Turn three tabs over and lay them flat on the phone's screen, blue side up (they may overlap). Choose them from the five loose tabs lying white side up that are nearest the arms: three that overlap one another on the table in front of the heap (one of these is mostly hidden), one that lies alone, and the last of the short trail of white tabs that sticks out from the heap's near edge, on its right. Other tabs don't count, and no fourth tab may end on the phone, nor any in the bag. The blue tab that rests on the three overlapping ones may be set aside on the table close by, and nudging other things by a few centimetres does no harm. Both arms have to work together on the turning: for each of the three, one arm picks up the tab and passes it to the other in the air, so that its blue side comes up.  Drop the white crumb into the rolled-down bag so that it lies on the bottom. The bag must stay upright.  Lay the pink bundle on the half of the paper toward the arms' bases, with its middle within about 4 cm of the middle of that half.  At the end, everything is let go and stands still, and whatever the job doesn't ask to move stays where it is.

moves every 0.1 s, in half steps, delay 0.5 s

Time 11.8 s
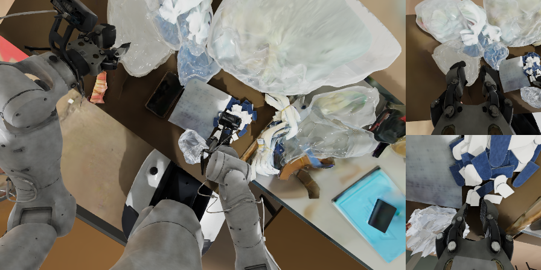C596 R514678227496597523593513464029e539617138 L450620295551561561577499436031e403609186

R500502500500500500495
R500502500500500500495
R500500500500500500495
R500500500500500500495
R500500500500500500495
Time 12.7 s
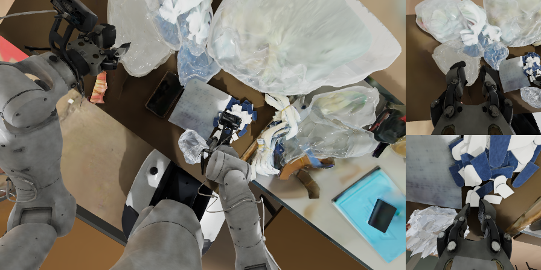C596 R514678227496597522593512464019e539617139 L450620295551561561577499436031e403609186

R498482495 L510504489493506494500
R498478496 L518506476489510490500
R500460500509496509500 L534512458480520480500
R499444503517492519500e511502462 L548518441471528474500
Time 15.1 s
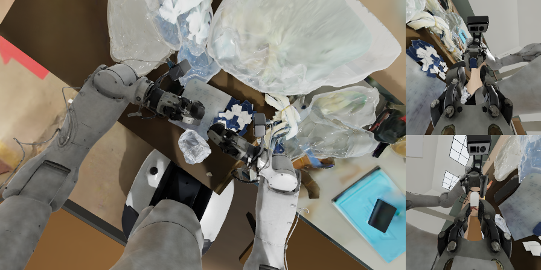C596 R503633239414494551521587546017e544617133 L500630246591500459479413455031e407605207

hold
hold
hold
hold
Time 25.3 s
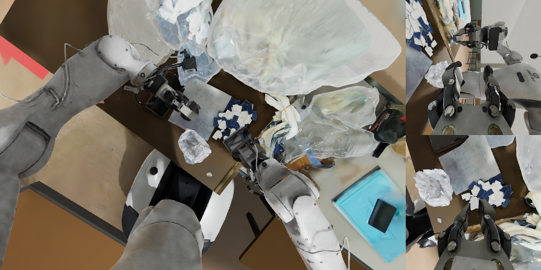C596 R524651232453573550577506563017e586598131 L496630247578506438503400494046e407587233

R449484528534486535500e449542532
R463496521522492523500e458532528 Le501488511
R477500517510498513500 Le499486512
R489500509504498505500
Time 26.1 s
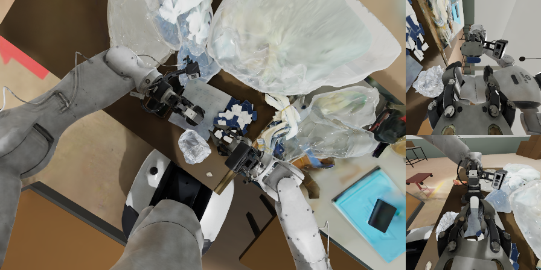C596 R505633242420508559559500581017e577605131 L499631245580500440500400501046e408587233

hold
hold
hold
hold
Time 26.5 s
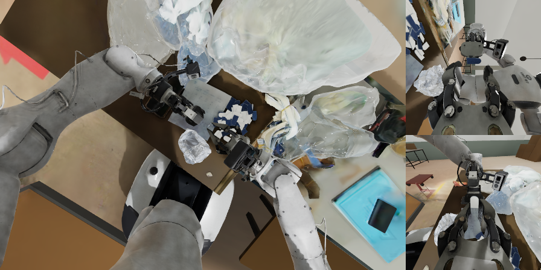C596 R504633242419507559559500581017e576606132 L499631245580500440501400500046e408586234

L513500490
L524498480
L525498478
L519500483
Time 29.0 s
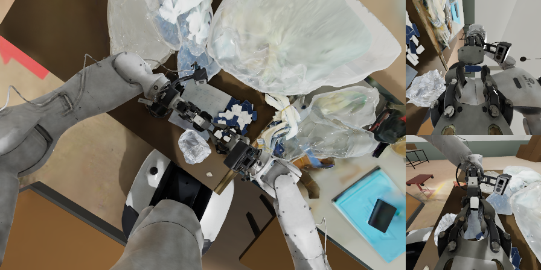C596 R504633242419507558559499581017e576605133 L505630241580500440500400501034e408586234

R500500500500500500514
R500500500500500500512
R500500500500500500508
hold
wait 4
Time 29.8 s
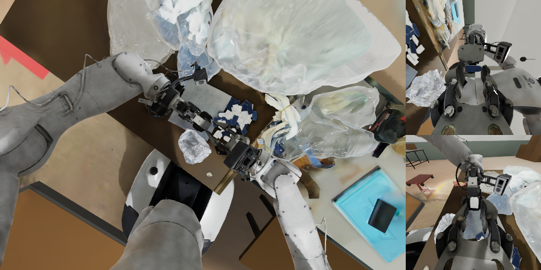C596 R504633242419507558559499581027e577605132 L504630241580500440500400501034e408585234

R507500497 L494500505
R516500491499500498500 L485500511
R531508477489500485500 L470504520507500510500
R541516468480498472500 L459508525513500518500
R551526462475496459500 L443512530525498530500
R554536460470494450500 L433518531532498541500
R551546463469494446500 L422522531534500546500
R544554467469492446500 L422528527535500548500
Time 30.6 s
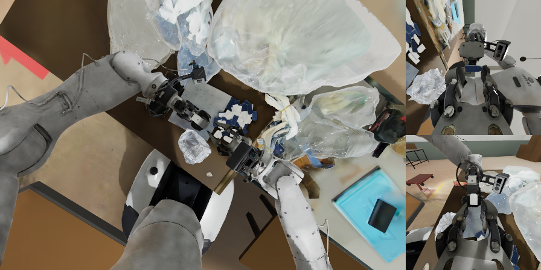C596 R506633241419509558559500581028e578604131 L502631242580501440502400500034e406584235

R535564471467492447500 L424536521538500549500
R533566476467494447500 L425540519537500547500
R520568482467494447500 L431546514535500548500
R516572486468492449500 L435554512535498548500
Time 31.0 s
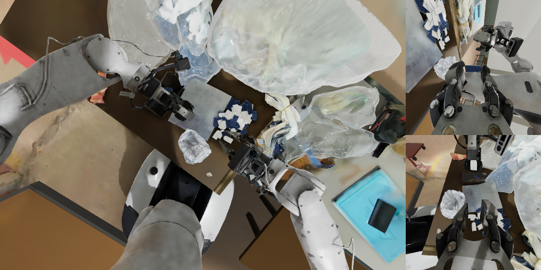C596 R516641233426545550556499583028e586597128 L490635249577532445526405482034e395574237

R508570490469492452500 L444560508535500548500
R508566494472494453500 L448568506535500548500
R501554497482496471500 L463566501534500546500
R497544499489498485500 L473566495532500547500e531532510
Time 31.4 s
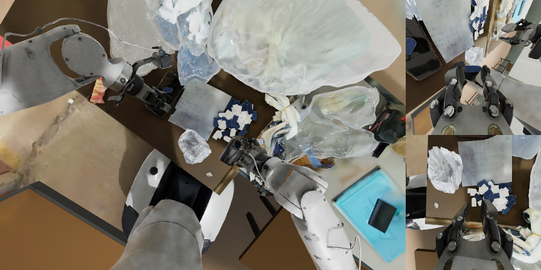C596 R525655226450581531552499585028e587596136 L474644254558570460558429460034e385563236

R505534498494500492500 L486558493526502539500e538538511
R502522499e504490514 L493554485517500527500
R500512500e512486512 L495546489509500516500
R504504500 L497542493503502507500
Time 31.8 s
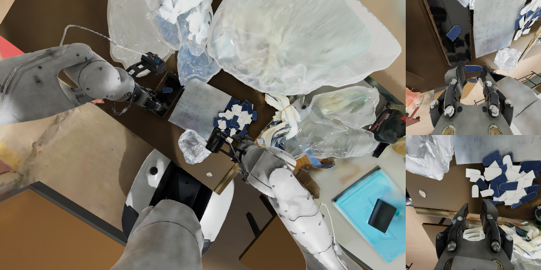C596 R527668224479597511548500588028e580599150 L461658258528594483578467447034e384561236

R504500500 L497530497
L498522495
L498512496
Re509490505 L498506496
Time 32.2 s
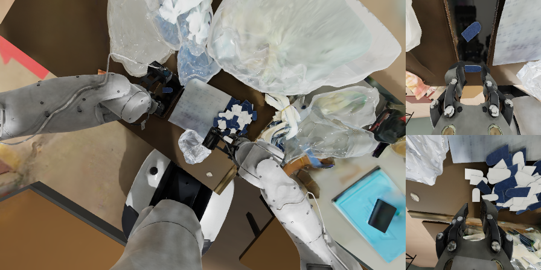C596 R527674224484598508548501588028e578600154 L458669258504600501583497444034e390566238

Re509490505
L500502496
L500502496
hold
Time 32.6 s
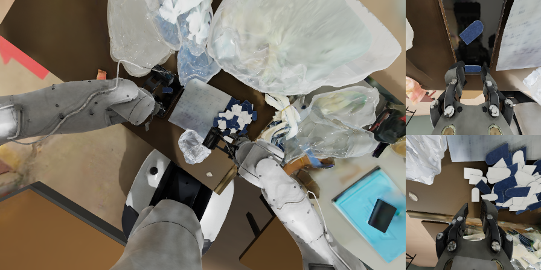C596 R528674224484598508547501588028e579599155 L458675258502600502583500444034e392569238

hold
hold
hold
R498510501 L502500499500500500514
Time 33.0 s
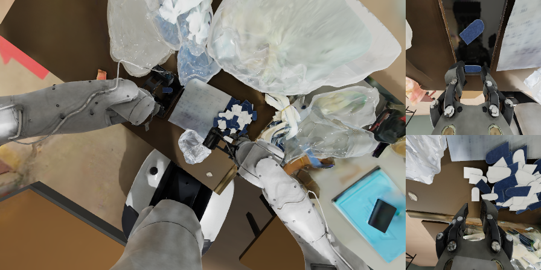C596 R528674224484598508547501588028e579598156 L457675258502600502583500444034e393569238

R496520502 L502500499500500500511
R497522499 L500500500500500500507
R497518497
R497512497
R497508497
R497504497500500500495e508490507 L500490500
R497504499500500500495e508490507 L500480500
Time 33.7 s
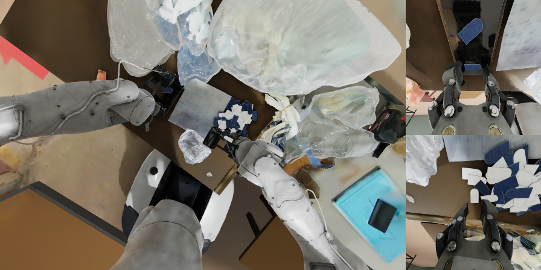C596 R528676225484598508548500588028e579598156 L458675257502600502582500443045e393569238

R502502499500498500495 L503460503499500492500
R504502498500500500495 L506446504496502482500
R504502498500500500495 L515430504491506467495
R501502497500500500495 L521418503487508453495
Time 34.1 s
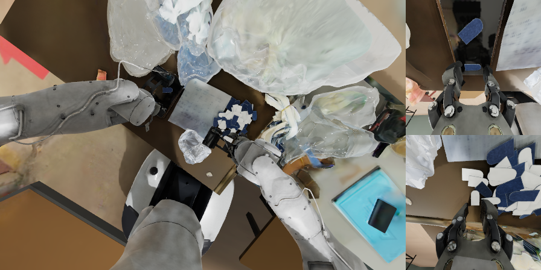C596 R527678224484598508548501588027e578598156 L458675257502600502582500443045e392569238

R501502497500500500495 L528414505488508444495
R499502498500500500495 L531418501488508444495
R499502498500500500495e506492508 L541424494485510443495
R499502498500500500495e506490508 L548428495485510443495
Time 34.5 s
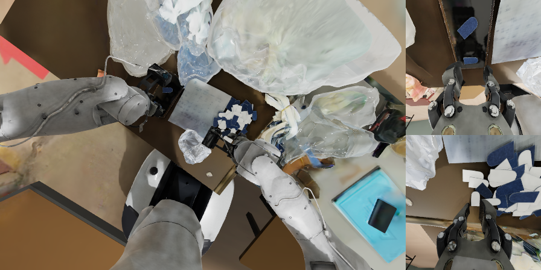C596 R527678224484598508548500588021e579597157 L459667256511599498581490442044e387565236

R505496496500500500495 L555438495485508443495
R508492494498500501508 L563446493485510443495e510536498
R507484497 L570456486483510444500e526554504
R501478502 L576462483482510442500
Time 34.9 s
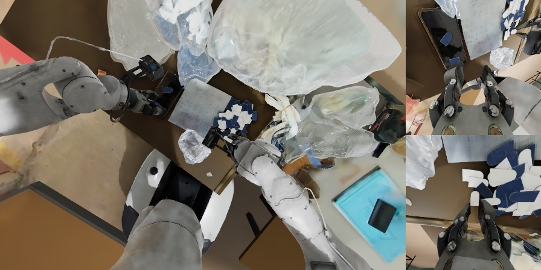C596 R527678224484598509548500588017e580597157 L467650255549586486564454439037e376558230

R498462505501502506500 L572474480482510442500
R499452507501506513500 L569482482483510444500
R499438512502514528500 L556494483486508454500
R494432511500520539500 L548500485489506461500e562594472
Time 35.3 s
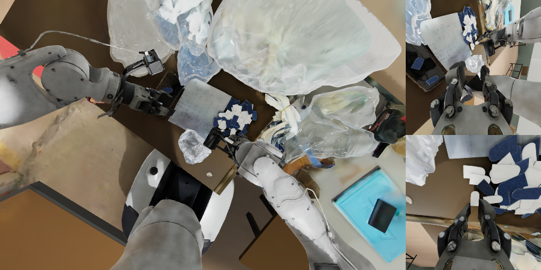C596 R528678223484598507548501588017e581595157 L479636253578556472533426442031e377562229

R495430513498524549500 L533502490494502477500e542580461
R489430514497526556500 L523500496494496487500
R488434517498528558500 L508500503
R487438519499530555500 Le507518486
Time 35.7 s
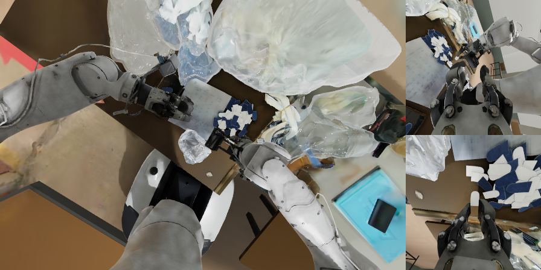C596 R528671223477597507551506586017e584594155 L493630248591516461494413451031e387575231

R479442521497530556500 Le504518485
R473442523497528556500
R470448525495528557500
R466450527495528557500
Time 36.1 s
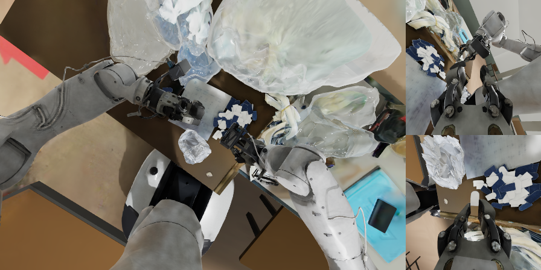C596 R525657225444582512558528576017e590591148 L500630246591501459480413455031e395587226

R460458527495528557500 Le505514487
R453460528498526558500 Le505518482
R455470527497526556500
R457476526495526557500
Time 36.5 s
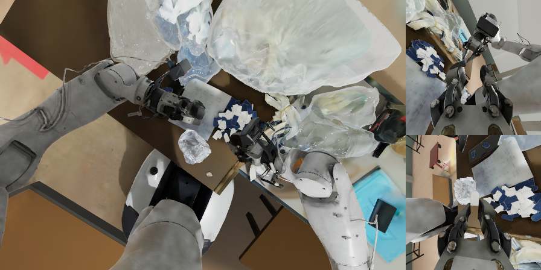C596 R519645229419554525555554563017e590592141 L500630246591500459480413455031e395590224

R463486519496522548500
R468492517497518537500e445540490 Le507518481
R479494512499510522500e460528494 Le508520479
R484494509500506513500
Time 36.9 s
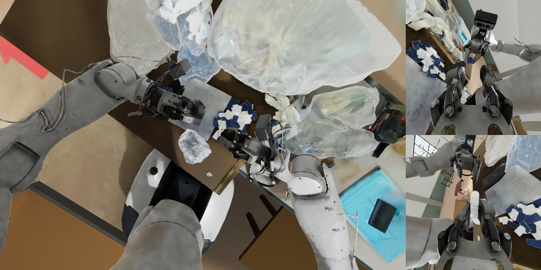C596 R511636235411519541540575552017e585598138 L500630246591500459480413455031e396591223

R495496509
R498494505
R502494504
R502494504
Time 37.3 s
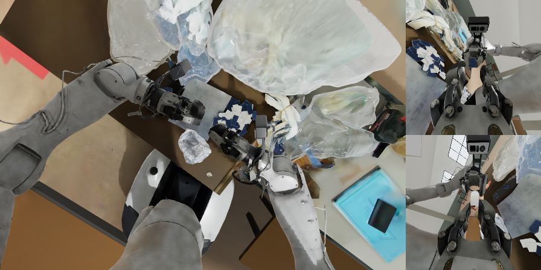C596 R504633238415494553522586546017e576606136 L500630246591501458480413455031e396592222

R502494504
R502494504
R501496502
hold
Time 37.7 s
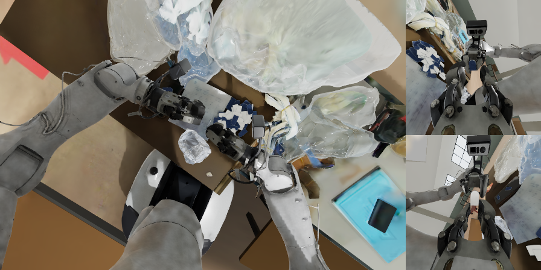C596 R503633239416491554520587545017e573607136 L500630246591500459480413455031e397593221

hold
hold
hold
L514502496495500502500
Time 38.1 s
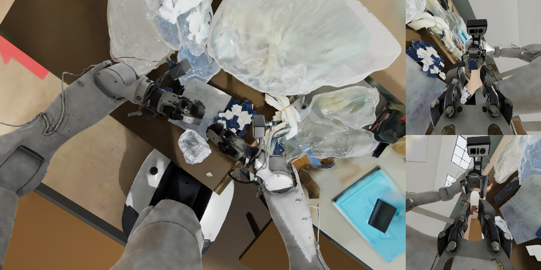C596 R503633239417491554520587545017e573607136 L500630246591500459480413455031e397594220

L528502494487500506500
L529500491491502504500
L523498492
L515498495e513518485
L510498498e511518482
L504496500499498498495
L501498502499498498495
L500498500499500498495
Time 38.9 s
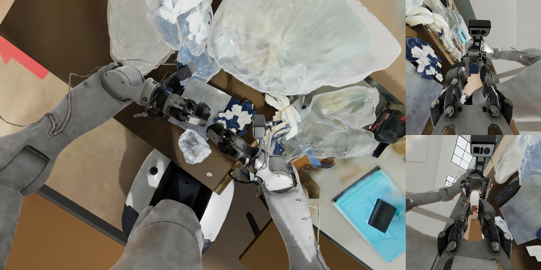C596 R503633240417490554520587545017e573607136 L504630245591501458482410460031e399595220

L501498502500500500495
L500498500502500499495
L501498502502500499495
L501498502500500500495
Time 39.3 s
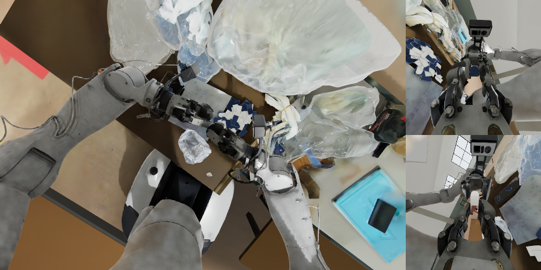C596 R503633240417490554520587545017e573607136 L506630244591501458482410460028e401597218

L500500500500500500495
L500500500500500500495
L500500500500500500495
L500500500500500500495
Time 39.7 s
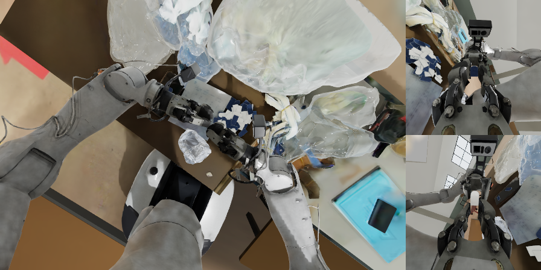C596 R503633240417490554520587545017e573607136 L506630244591500458482410460021e401597218

L500502500500500500495
L500502500500500500495
L500502500500500500508
hold
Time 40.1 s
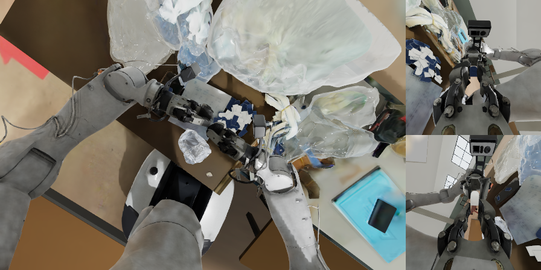C596 R503633240417490555520587545017e573607136 L506630244591500458482410460016e401597218

hold
hold
hold
hold
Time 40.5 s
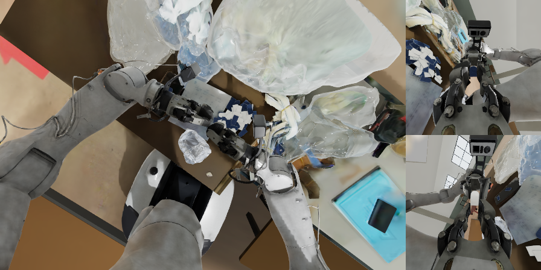C596 R503633240417490555520587545017e573607136 L506630244591500458482410460016e401597218

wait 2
R500500500500500500517
R500500500500500500517
R500500500499500498512
R501502502
hold
R503504501
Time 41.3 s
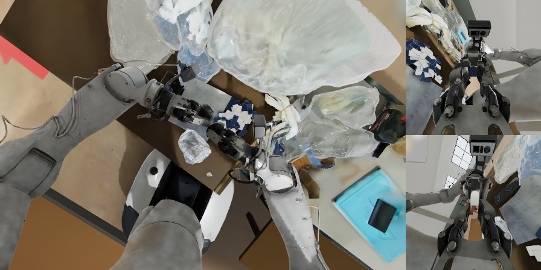C596 R503633240417490555520587545017e573607136 L506630244591500458481410460016e401597218

hold
hold
hold
R507502497 L491498504
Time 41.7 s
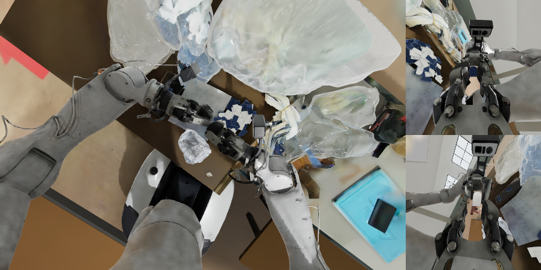C596 R503632240417490554520587546033e573607136 L506630244591500458482410460016e401597218

R512502492 L484500507
R520504482500498491500 L468504517509502509500
R526504475499494483500 L457508522516506517500
R527512459497488469500 L443510530528512529500e471472518
R525516449498484457500 L435518536537516538500e469464523
R517520437496480449500 L430520545542518538500
R510524430497480444500 L430528543545520541500
R500526428496478443500e531466472 L432540540546520543500
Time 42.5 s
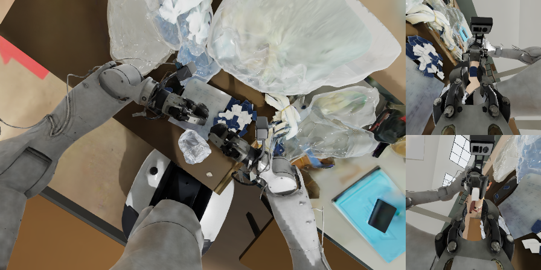C596 R506634237416495553523586545033e576605134 L501631246590505457485411457016e399595219

R495530427496478443500e522476481 L437544535544520544500
R491530432497478446500 L442554533544520544500
R489534432495478445500 L448558530543520542500e494472520
R484536435495478445500 L456564524541520543500e500478520
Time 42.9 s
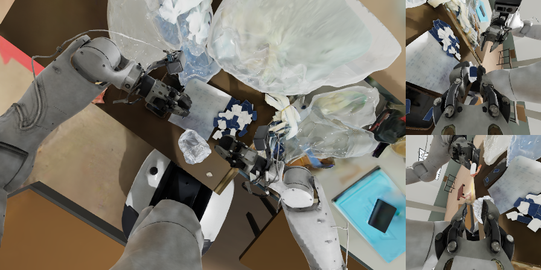C596 R511639227414525543545576546033e585598129 L488637252578541452501423436016e393589224

R483536438495476445500 L460568523542522544500
R479542439495476445500 L474566516543522542500
R477544445496476447500 L482562508540520539500
R476546452495478450500 L492556501532518532500
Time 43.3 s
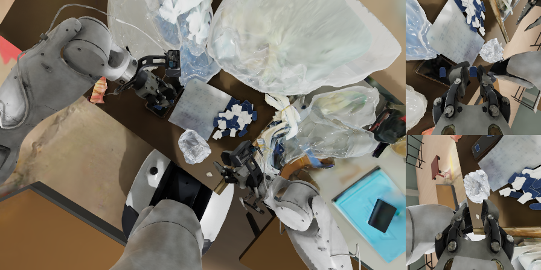C596 R511647212427562529567554551033e590593126 L475648260552577462511450414016e391583227

R476546458495478452500 L496552500525514526500
R480544470496482462500 L499542498513508514500
R482542475496488473500 L500536496504502505500e515500509
R492536486498494486500e489502534 L496526502e507494510
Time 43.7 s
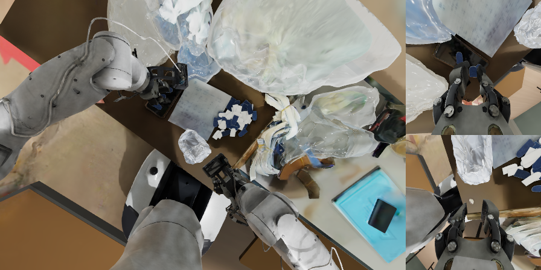C596 R511657200457589517576525560033e588595131 L466662265519597485508484402016e393582230

R491532489e503492525 L495518502
R500522500 L498508505
R499516498
R497506499
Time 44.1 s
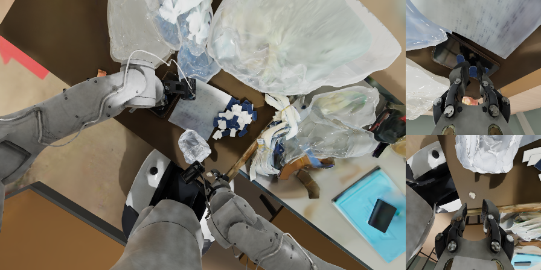C596 R508667193485598511572503569033e581601141 L465672265504600499501499400016e398586230

R495502498e504494509
R495500498e504494509
hold
hold
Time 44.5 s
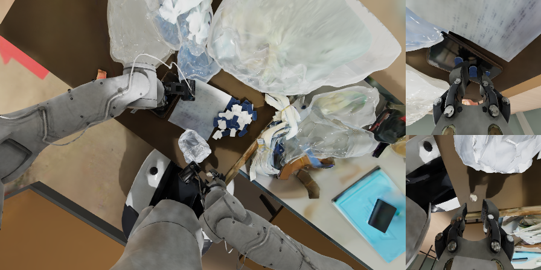C596 R508672191490599510571501570033e580601145 L464675265503600500501500400016e398585231

R497500499
hold
hold
hold
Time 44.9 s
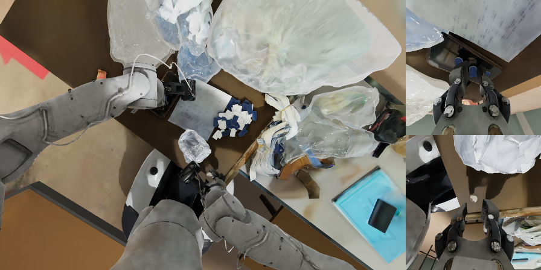C596 R508673191490599509571501571033e580601146 L465675265503600500501500400016e398585231

R495514498500514500500 L500500500500500500514
R493526499500530500500 L500500500500500500511
R494526496500520500500 L500500500500500500507
R497520499500506500500
R501512502e506492517
R502508499e509488520
R504504505502500499495 L498482501e494484511
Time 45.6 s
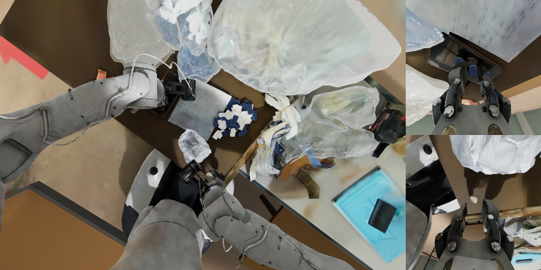C596 R507675191490599510576501565033e579601146 L465675265503600500501500400023e398585231

R503502503500500500495 L498464501e489476514
R503500501499500498495 L485430505501492502500
R503500501499500498495e506490517 L475408503501482502500
R502500499500500500495e508488518 L451398509501462502536
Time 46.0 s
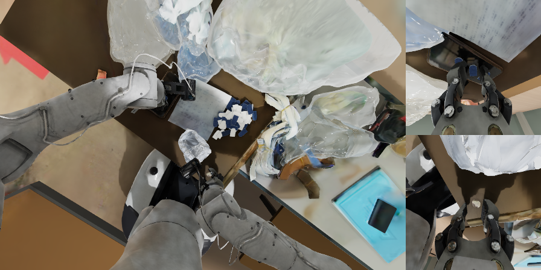C596 R506678191490599511579501561033e578602146 L465675265503600500501500400027e398585231

R503500503502500499495 L430400510500448500536
R503502501499500498495 L402420512501440502524
R501500497500500500495 L389440507501438502507e416420470
R499500498500500500495 L377466505499438503500e422418463
